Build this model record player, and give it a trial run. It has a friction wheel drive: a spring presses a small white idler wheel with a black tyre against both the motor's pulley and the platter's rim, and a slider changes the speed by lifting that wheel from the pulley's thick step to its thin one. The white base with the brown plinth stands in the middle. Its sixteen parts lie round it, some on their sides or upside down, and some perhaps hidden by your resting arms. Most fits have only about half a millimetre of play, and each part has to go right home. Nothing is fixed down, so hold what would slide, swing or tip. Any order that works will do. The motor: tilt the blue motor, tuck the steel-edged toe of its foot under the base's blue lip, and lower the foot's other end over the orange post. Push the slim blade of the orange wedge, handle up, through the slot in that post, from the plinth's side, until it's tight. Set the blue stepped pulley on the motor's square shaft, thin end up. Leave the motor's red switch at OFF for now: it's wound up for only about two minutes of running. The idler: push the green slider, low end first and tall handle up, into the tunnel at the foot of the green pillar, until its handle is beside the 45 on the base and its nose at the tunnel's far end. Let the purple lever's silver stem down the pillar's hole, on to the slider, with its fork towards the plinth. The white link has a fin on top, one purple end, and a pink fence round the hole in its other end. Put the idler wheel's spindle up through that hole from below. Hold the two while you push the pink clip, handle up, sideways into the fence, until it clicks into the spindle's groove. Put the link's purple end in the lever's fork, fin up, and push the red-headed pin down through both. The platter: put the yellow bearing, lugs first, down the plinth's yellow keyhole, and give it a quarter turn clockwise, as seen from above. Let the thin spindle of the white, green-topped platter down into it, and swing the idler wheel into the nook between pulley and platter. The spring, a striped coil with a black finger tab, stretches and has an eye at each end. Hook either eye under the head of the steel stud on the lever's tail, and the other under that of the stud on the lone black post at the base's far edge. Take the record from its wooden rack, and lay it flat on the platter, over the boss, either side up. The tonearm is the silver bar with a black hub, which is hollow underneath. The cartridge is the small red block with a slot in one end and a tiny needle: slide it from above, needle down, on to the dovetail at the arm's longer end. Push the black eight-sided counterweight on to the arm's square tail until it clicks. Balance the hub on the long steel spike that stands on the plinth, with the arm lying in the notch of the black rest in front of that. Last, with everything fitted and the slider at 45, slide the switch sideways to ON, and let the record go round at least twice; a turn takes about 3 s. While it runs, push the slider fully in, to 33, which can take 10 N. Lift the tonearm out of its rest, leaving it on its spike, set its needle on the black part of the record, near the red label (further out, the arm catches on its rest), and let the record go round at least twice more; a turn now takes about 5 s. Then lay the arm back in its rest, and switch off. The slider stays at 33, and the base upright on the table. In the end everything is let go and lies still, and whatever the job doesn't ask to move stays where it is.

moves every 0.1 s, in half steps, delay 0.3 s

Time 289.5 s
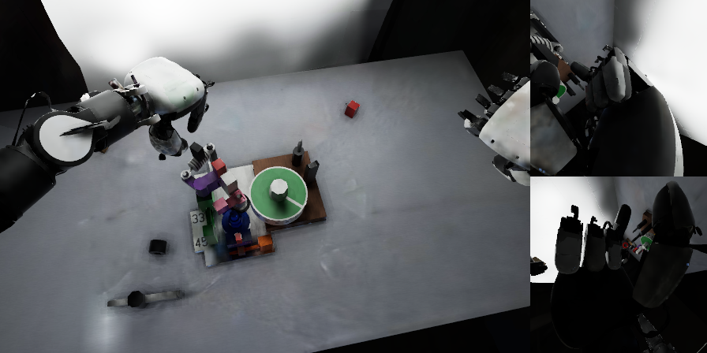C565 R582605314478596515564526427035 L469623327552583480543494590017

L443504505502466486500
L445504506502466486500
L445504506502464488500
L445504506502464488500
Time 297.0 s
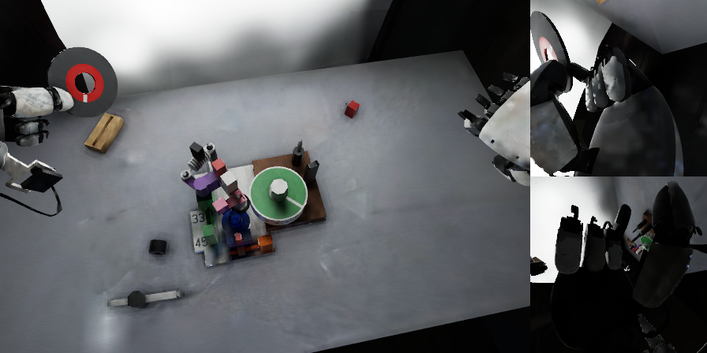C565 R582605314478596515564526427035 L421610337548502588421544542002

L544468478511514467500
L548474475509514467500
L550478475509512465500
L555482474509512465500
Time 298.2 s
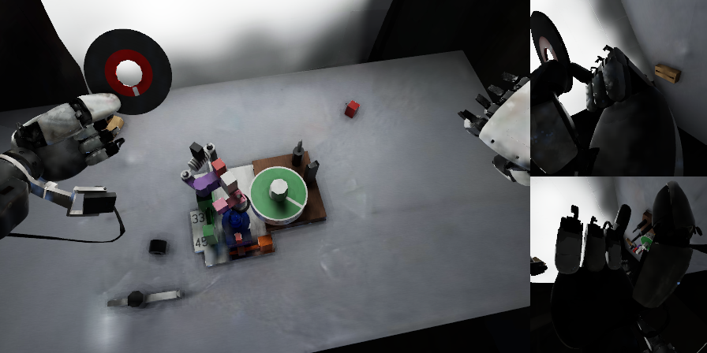C565 R582605314478596515564526427035 L450595324541445573482574565002

L576506467496490463500
L576504467493490465500
L570504468493488467500
L572504468491486466500
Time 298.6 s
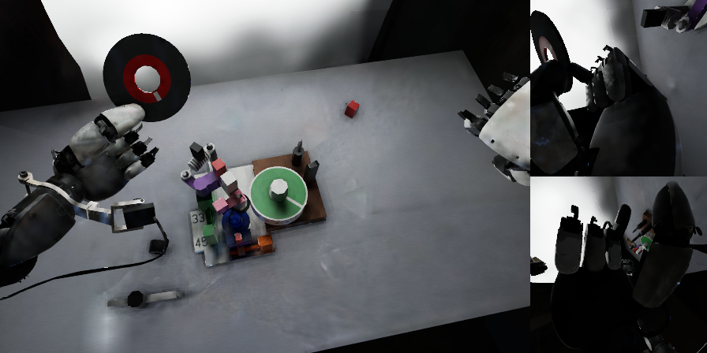C565 R582605314478596515564526427035 L460595320521437574496575566002

L572504468489486468500
L576506467484486469500
L578506467482486471500
L582504468480488473500
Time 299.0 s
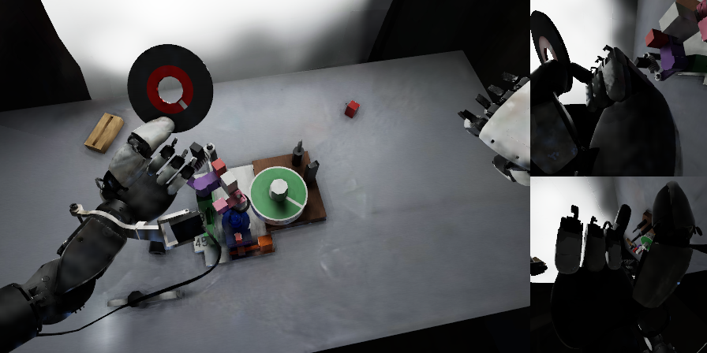C565 R582605314478596515564526427035 L470596315497439579506579561002

L586504467478488474500
L586510467473490480500
L590512465470492485500
L566500476483498491500
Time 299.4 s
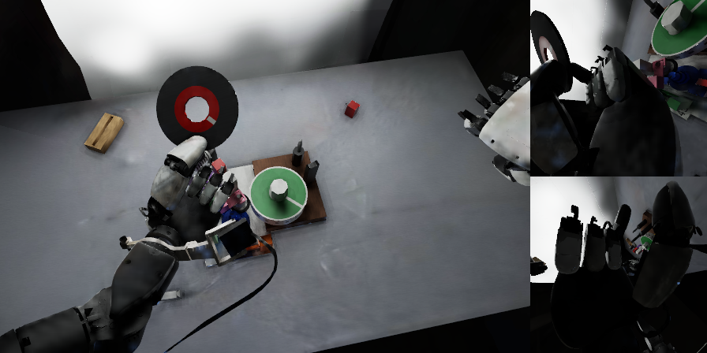C565 R582605314478596515564526427035 L480599311478452585513585552002

L562502479484502496500
L562520477474498498500
L549514483480498499500
L557516484481502503500
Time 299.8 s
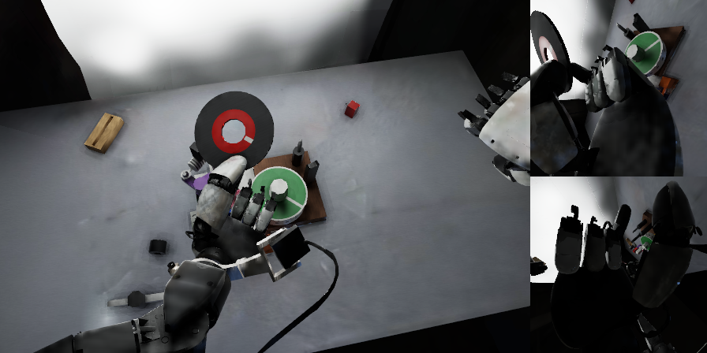C565 R582605314478596515564526427035 L494604305467473591519592534002

L555534482473500506500
L540524488481500505500
L540524492485500506500
L535536493480500509500
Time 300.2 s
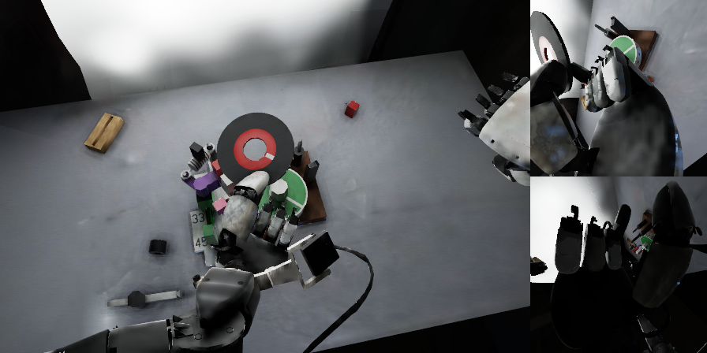C565 R582605314478596515564526427035 L500609302466486593517596521002

L529538494480498511500
L525530498487500508500
L520522501491500505500
L512522502491498505500
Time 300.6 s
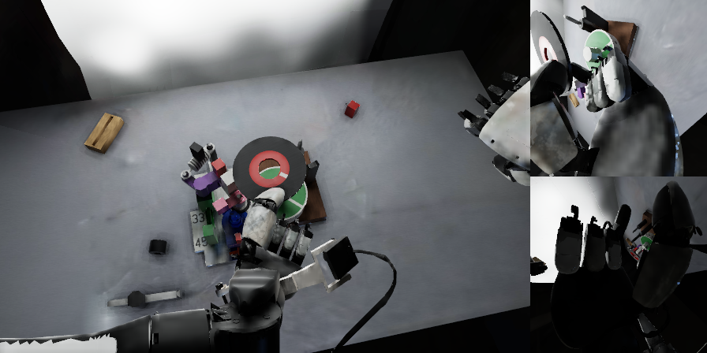C565 R582605314478596515564526427035 L506617299464500593511599504002

L508518501493498505500
L508514499495500503500
L508512499495500503500
L506514499495500503500
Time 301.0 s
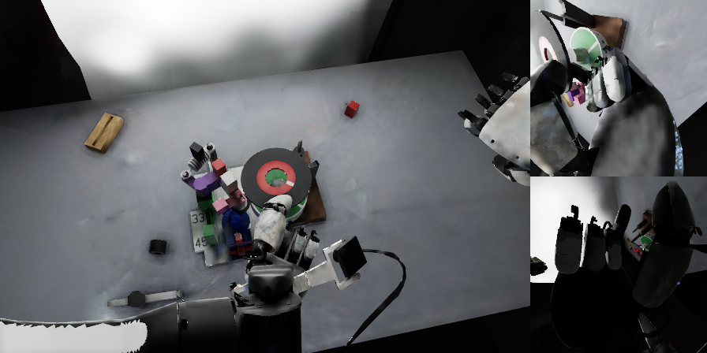C565 R582605314478596515564526427035 L509623298463507593506600495002

L506514499495500503500
L506514499495500503500
L504506501
hold
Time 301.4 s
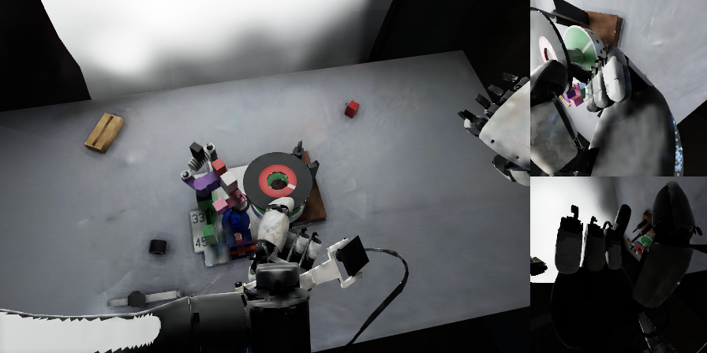C565 R582605314478596515564526427035 L510626298462510592504600491002

hold
hold
hold
hold
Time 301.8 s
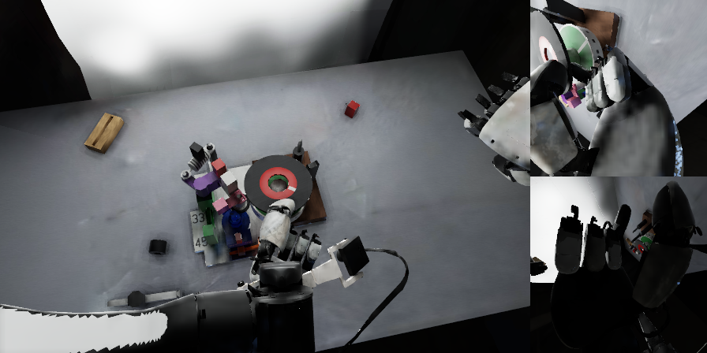C565 R582605314478596515564526427035 L510628298461511592503599490002

hold
L500506500
L500512502501500496500
L497514504
L497510504
L495504503
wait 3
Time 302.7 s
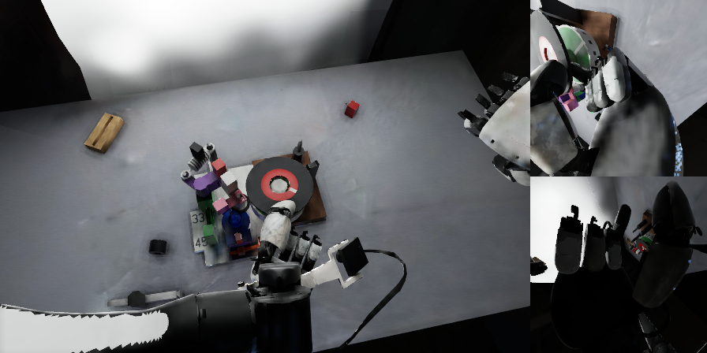C565 R582605314478596515564526427035 L510630298462511592504599489002

L500506500498500498500
L500510500496498497500
L498510502486498496500
L497508504481498495500
L499498508490498497500
L499494508
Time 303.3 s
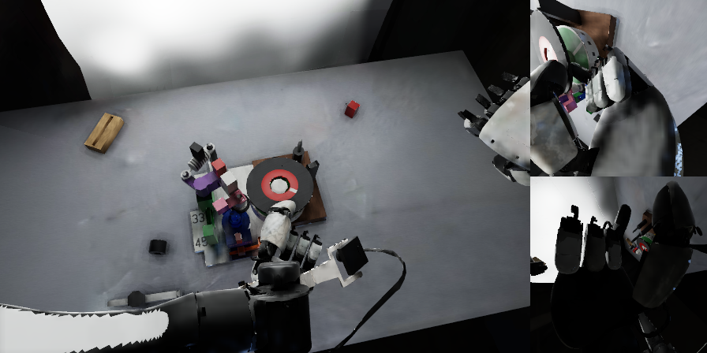C565 R582605314478596515564526427035 L511631298462514591505599486002

L499496504
hold
hold
hold
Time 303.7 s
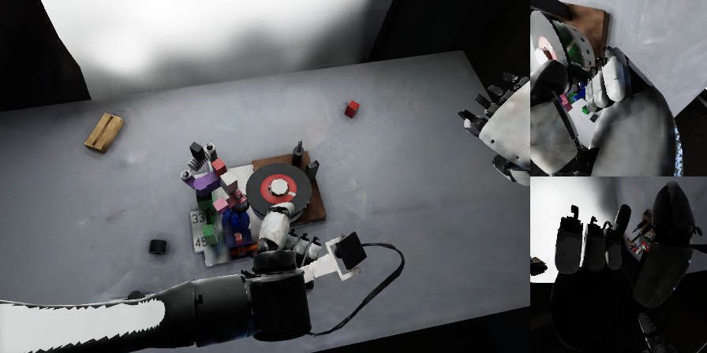C565 R582605314478596515564526427035 L510632298462521590507598480002

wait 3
L500500500500500500514
L500500500500500500510
L500500500500500500507
hold
hold
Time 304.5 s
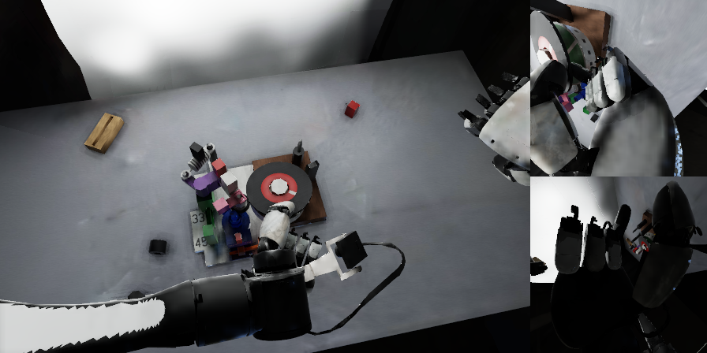C565 R582605314478596515564526427035 L511632298462521590507598480003

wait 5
L502500486
L506500477
L507500479
L509500479
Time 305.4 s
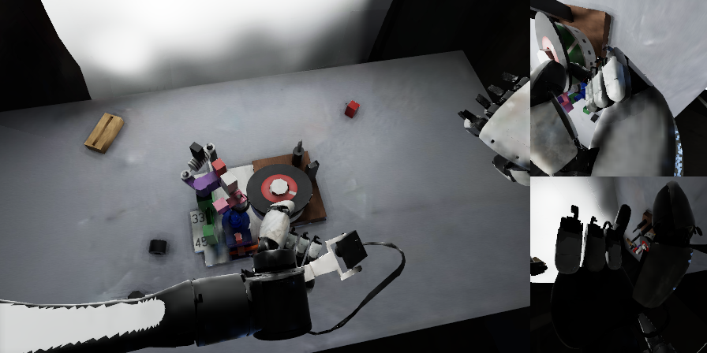C565 R582605314478596515564526427036 L510632298462521590507598480004

L507500479
L508502477
L507502479
L507502479
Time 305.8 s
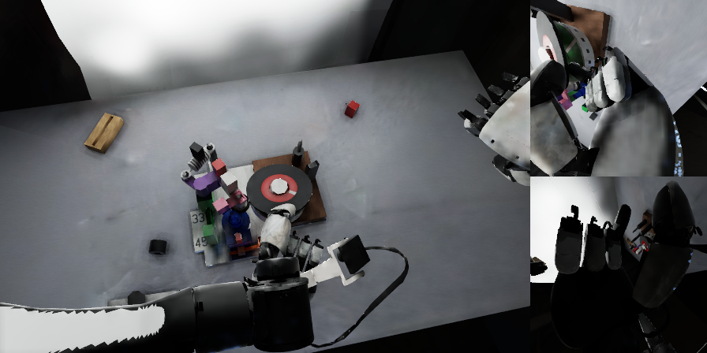C565 R582605314478596515564526427036 L511631296461520590507598481004

L505500481
L507502483
L506502487
L503504492
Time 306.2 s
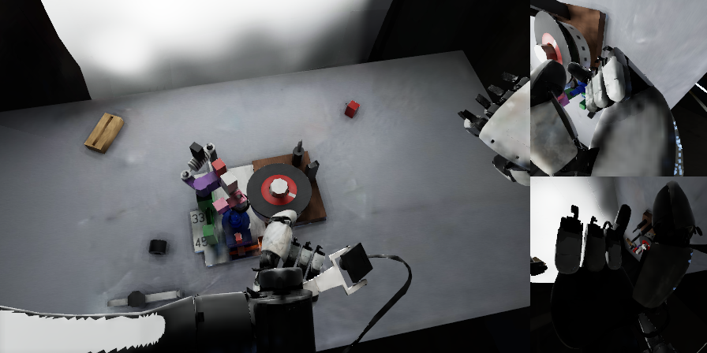C565 R582605314478596515564526427036 L511630293460520590507598481004

L501504494
L501504494
L503502496
L503502496
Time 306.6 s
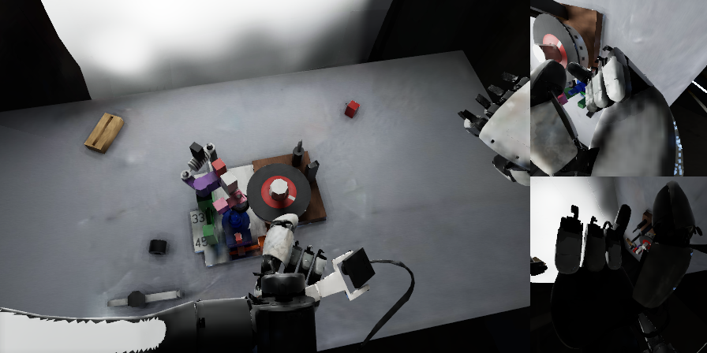C565 R582605314478596515564526427036 L512630292461520590507598481004

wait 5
L492474501499496494500
L486446502498490490500
L475452504499482480505
L466468511502474474505
L459488504498472471506
